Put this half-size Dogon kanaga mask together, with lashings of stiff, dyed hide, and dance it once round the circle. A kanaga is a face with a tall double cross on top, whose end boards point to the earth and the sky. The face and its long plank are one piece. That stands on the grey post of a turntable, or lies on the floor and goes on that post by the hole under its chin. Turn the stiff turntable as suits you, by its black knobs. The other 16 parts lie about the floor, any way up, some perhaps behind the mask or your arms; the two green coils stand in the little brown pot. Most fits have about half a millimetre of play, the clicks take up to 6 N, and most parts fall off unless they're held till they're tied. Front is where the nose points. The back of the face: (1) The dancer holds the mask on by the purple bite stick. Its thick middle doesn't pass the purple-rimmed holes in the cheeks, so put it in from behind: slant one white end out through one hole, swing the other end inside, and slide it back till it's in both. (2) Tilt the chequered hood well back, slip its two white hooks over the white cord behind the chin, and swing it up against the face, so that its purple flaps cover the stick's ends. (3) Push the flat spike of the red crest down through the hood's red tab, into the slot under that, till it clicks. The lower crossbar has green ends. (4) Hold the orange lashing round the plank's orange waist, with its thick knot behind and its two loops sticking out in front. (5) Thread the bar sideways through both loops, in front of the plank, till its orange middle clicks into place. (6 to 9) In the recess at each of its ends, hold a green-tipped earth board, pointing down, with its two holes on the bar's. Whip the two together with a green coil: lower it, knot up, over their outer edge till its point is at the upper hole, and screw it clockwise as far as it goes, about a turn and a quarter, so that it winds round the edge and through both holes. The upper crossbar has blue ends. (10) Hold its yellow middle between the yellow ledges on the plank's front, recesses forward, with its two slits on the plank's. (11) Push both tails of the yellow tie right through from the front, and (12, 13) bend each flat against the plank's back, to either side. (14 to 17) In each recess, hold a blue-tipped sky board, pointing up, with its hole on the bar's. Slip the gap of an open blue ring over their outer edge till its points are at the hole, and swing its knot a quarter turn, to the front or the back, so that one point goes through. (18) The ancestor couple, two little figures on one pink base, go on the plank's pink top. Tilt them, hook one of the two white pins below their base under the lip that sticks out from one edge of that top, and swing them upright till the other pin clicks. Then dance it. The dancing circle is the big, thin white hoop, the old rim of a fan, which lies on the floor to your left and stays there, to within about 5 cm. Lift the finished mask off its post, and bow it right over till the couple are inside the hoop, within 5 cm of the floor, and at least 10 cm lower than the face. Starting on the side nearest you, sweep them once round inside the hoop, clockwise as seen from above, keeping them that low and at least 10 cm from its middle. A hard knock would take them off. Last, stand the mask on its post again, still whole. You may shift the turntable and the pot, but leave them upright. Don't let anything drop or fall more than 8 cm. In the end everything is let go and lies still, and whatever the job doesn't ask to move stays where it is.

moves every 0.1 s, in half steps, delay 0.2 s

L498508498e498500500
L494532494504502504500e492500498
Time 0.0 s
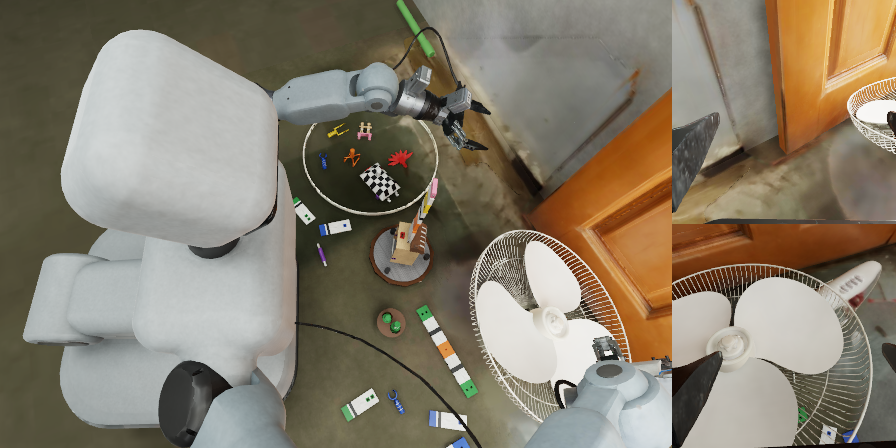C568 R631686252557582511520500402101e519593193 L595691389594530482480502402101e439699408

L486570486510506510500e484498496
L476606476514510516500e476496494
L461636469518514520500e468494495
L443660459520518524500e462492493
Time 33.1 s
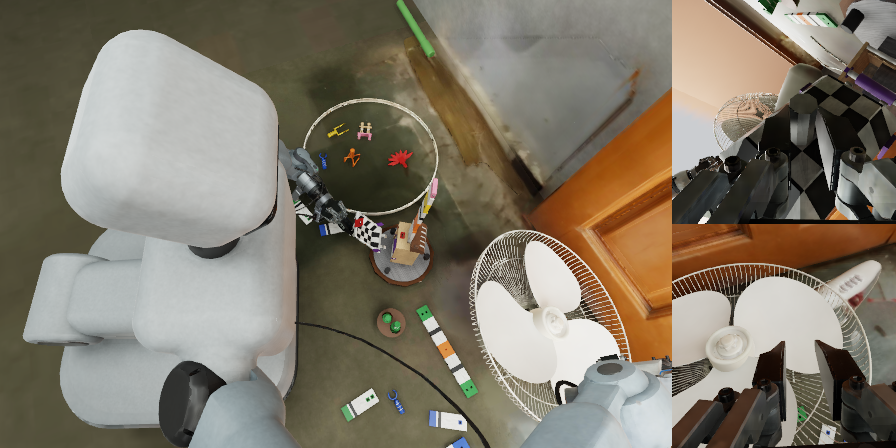C568 R631686252556582511520500402020e518587198 L515788358565516426554558560016e422698400

L506516500506504496490
L504516498506502496490
L504510500
L502504500
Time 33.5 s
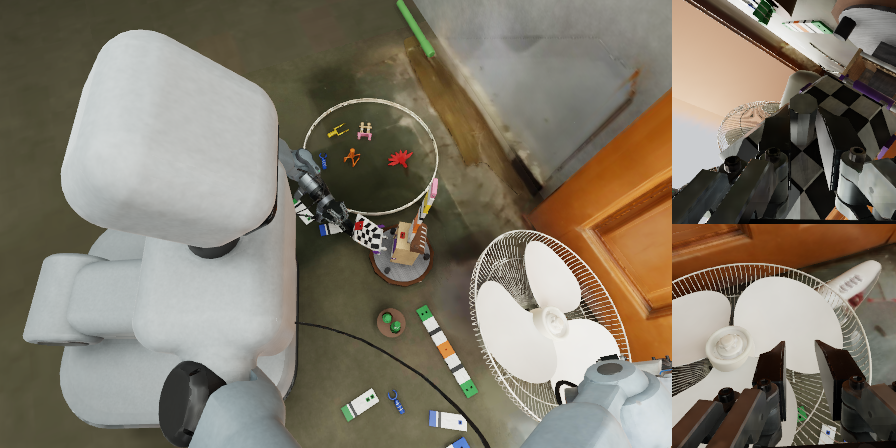C568 R631686252556582511520500402020e518587198 L515791358563518425558554561016e424700399

hold
hold
L514512498
L530524495
L536528493500502502490
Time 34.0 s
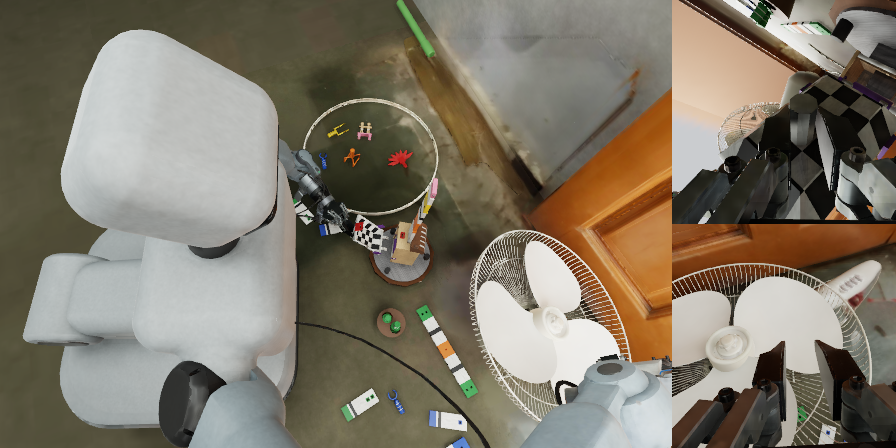C568 R631686252556582511520500402020e518587198 L516792358563518425558553562016e425701399

L532526497
L520518500
L514514502502502500490
L512514502504506500490
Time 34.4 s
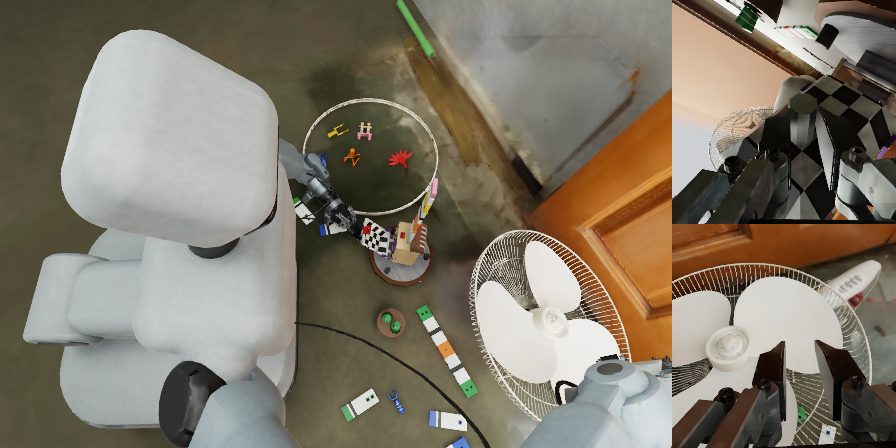C568 R631686252556582511520500402020e518587198 L522796357563519424558553562016e431705397

L514510504506506498490
L510510504504504498490
L506510504504504500490
L506512504
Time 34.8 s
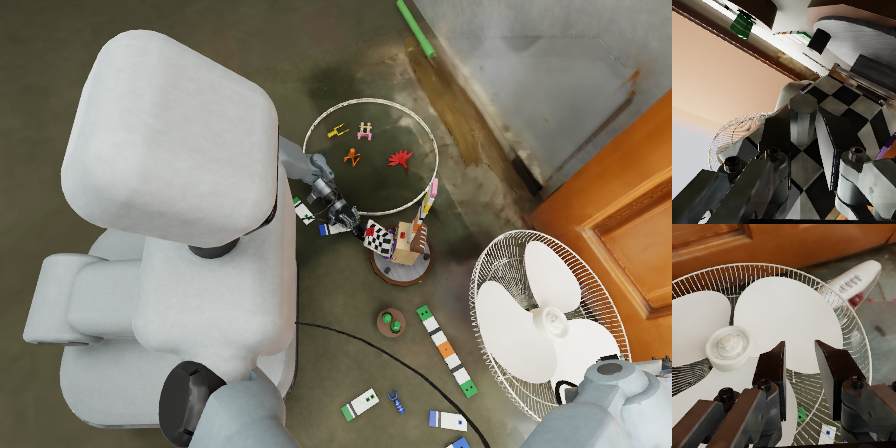C568 R631686252556582511520500402020e518587198 L525799357560520423561551561016e435707397

L502510504
L498510504502502500490
L494508502
L494508502
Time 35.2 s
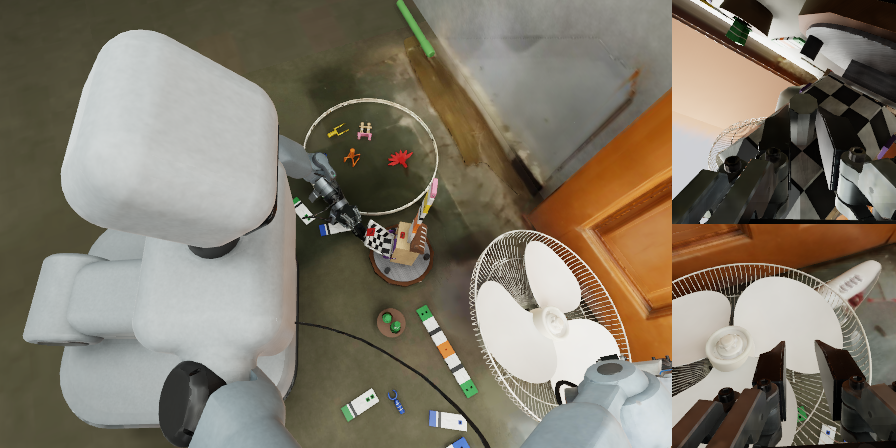C568 R631686252556582511520500402020e518587198 L525801358559522422562550561016e438708396

L496506500
hold
hold
hold
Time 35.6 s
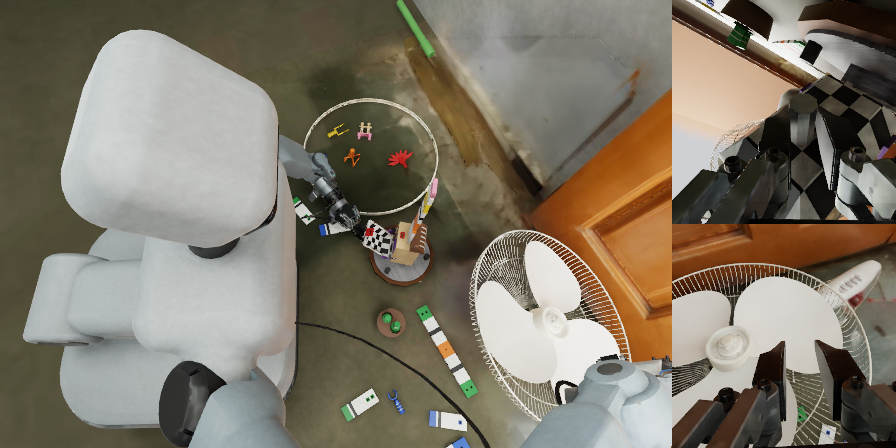C568 R631686252556582511520500402020e518587198 L524801358559522422562550561016e438708396

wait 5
L500498500502500506490
L500492502502502512490
L504484502502502512490
L506484500504500514490
L506482500504500514490
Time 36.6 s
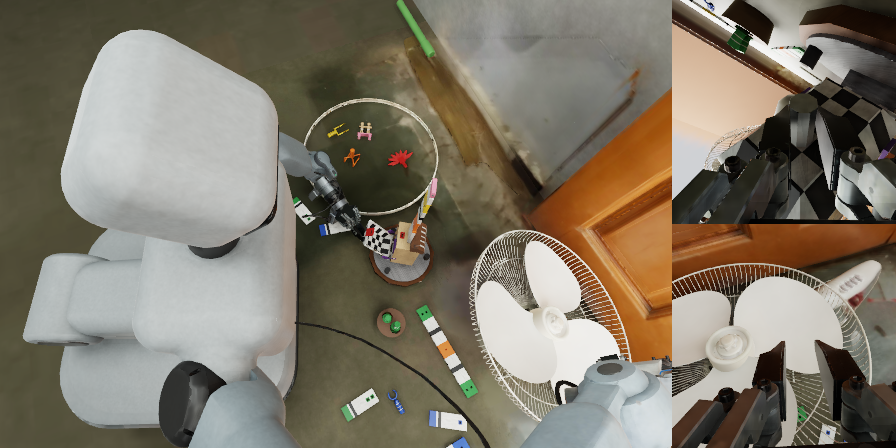C568 R631686252556582511520500402020e518587198 L524801358557526422559553561016e437706399

L508480500502500514490
L506486498500500508490
L502492496
L502494496
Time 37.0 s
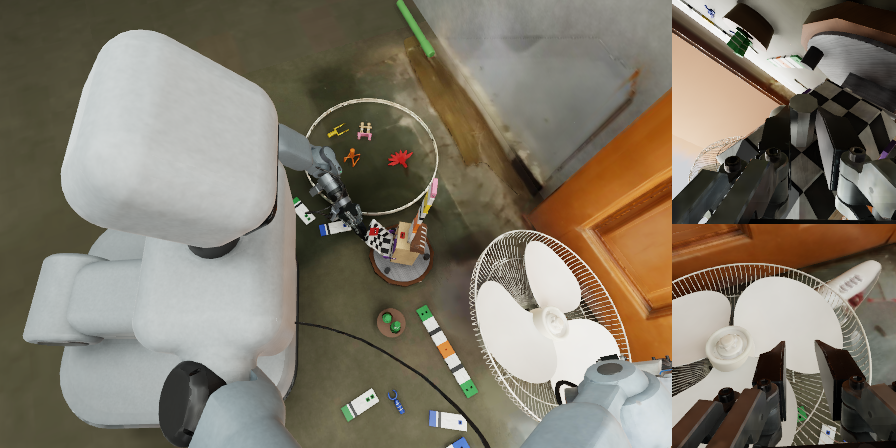C568 R631686252556582511520500402020e518587198 L525798358553533422554557562016e434701403

L502494494500498502490
L502492494500496506490
L504488496498496508490
L504486498498496508490
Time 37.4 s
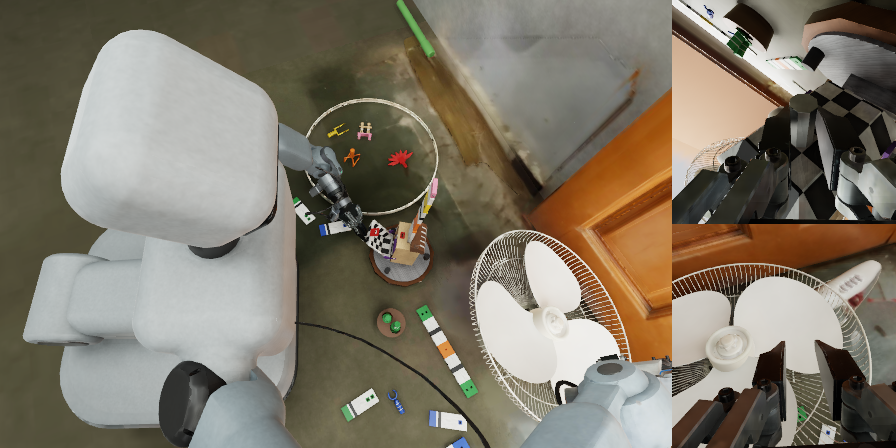C568 R631686252556582511520500402020e518587198 L525798357553535423552558562016e433700404

L504486498498494508490
L504486498498494508490
L506486498498494508490
L506490500498496504490
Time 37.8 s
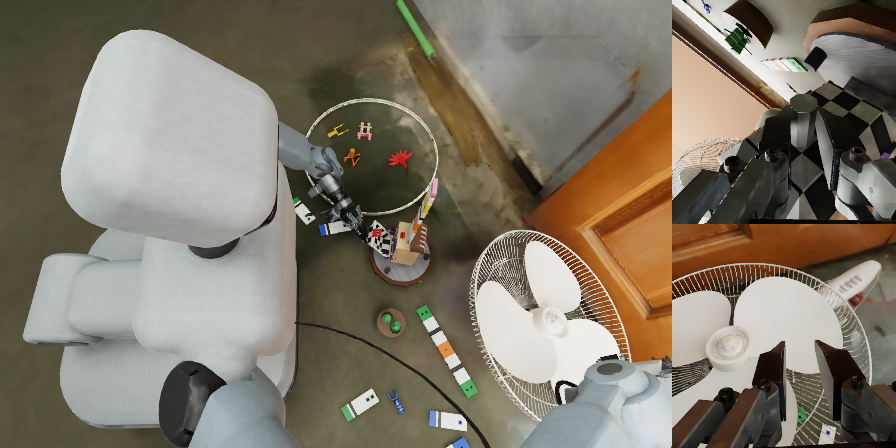C568 R631686252556582511520500402020e518587198 L526797355554538425545562564016e430698405

L504492502
L504494504
L504494504
L504494504
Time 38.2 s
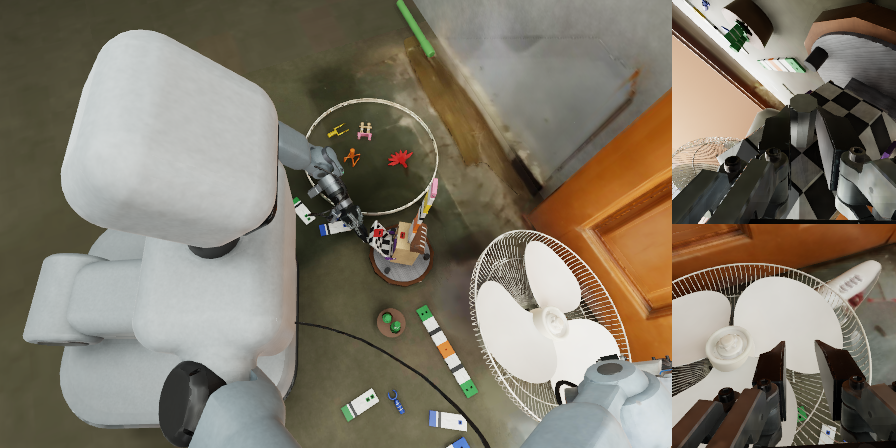C568 R631686252556582511520500402020e518587198 L526796355554539425542564564016e429697406

L504492504
L504492504
L502496502
L502496502
L502496502
L502496502
L502496502
L502496502
L502496502
L502498502
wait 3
L500500502502502500490
L498502504502506500490
L498502504504506504490
L500500502504506506490
L502498502504504508490
L502496500504502512490
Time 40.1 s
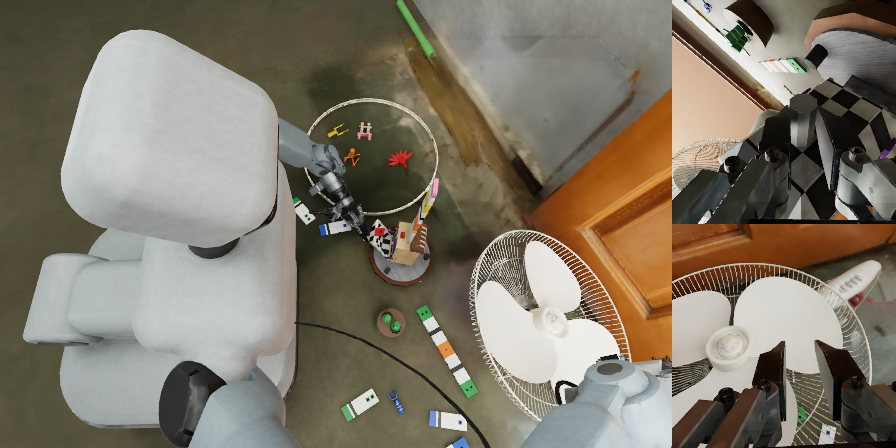C568 R631686252556582511520500402020e518587198 L527795356552540424543564564016e430696407

L502494498502502512490
L504492498502502512490
L506492498502500512490
L506492496504500512490
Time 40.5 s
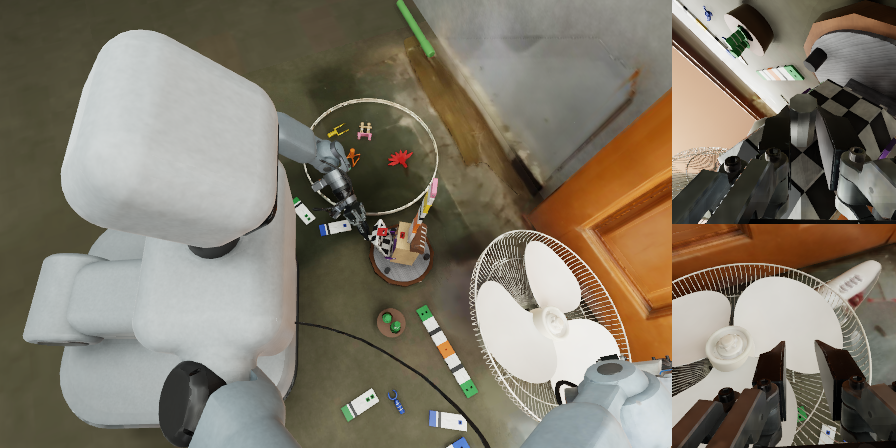C568 R631686252556582511520500402020e518587198 L527794356547546424539566564016e431693410

L504496498502500506490
hold
hold
hold
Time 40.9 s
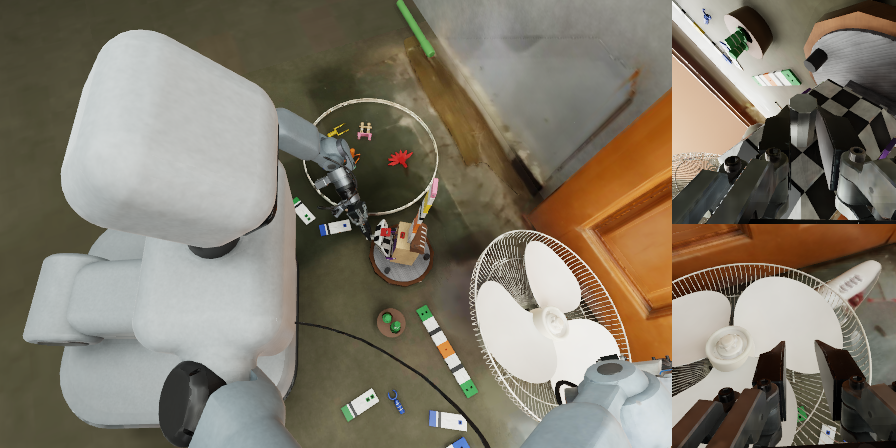C568 R631686252556582511520500402020e518587198 L528792356544550425535567565016e432691412

hold
L502498498502500508490
L506494498502500512490
L510490498504502514490
L510490498504500514490
L510490498504500514490
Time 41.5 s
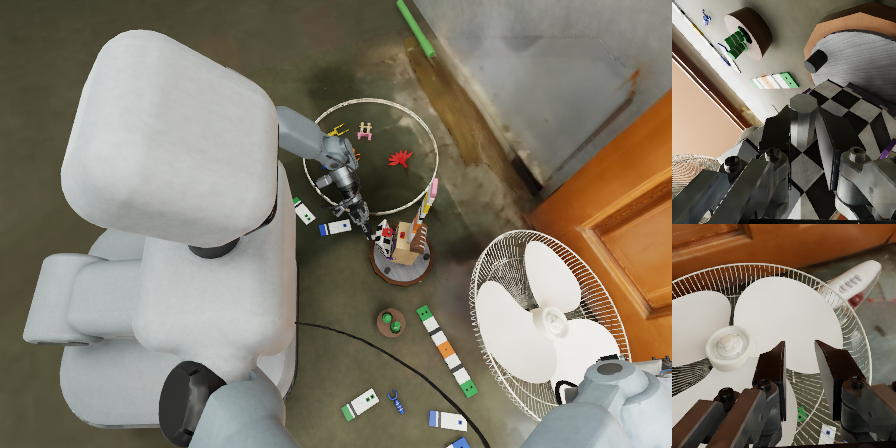C568 R631686252556582511520500402020e518587198 L529792356541553426531569566015e433690413

L510490498502502514490
L510492498504502514490
L512492498504500512490
L510492498504500512490
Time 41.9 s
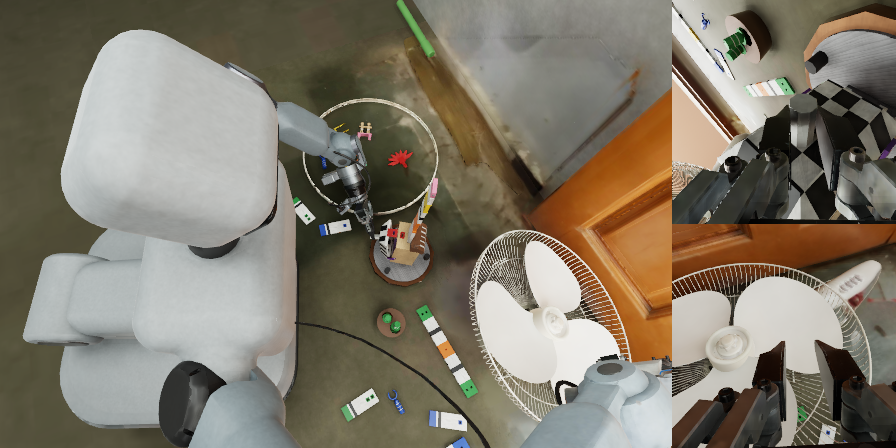C568 R631686252556582511520500402020e518587198 L531790355535558427524570567015e435689415

L512492498504502514490e530486519
L512492500502502514490e536482523
L510494500504502514490
L512494498504500514490
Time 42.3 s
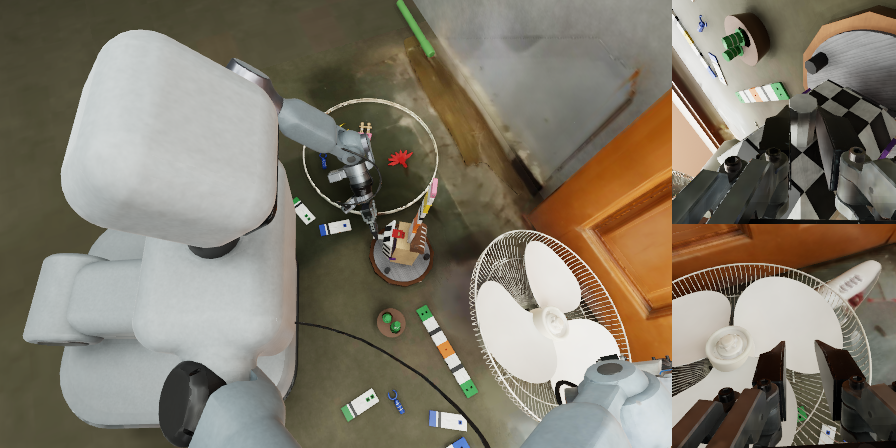C568 R631686252556582511520500402020e518587198 L533788355529563428516571568015e439688417

L508496500502502506490
Le520482518
Le516480516
hold
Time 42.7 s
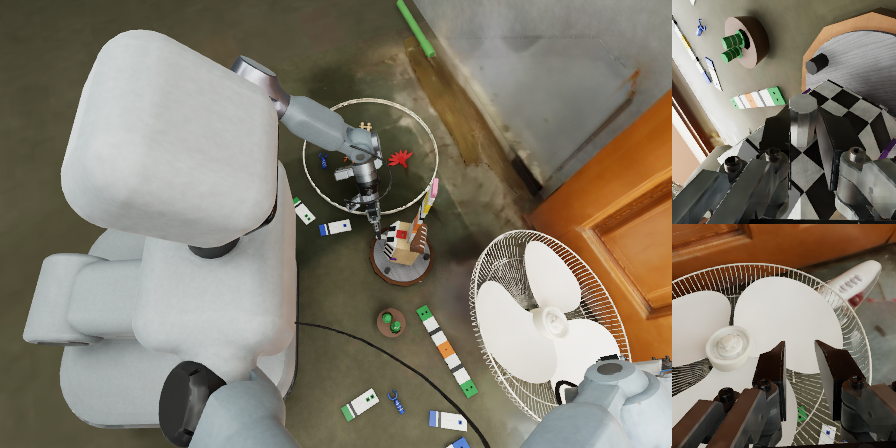C568 R631686252556582511520500402020e518587198 L535787355525566429512571569015e443687419

hold
hold
R500494504502500498500e498498500
R502476510504498496500e490488502
R502452518506494496500e482474508
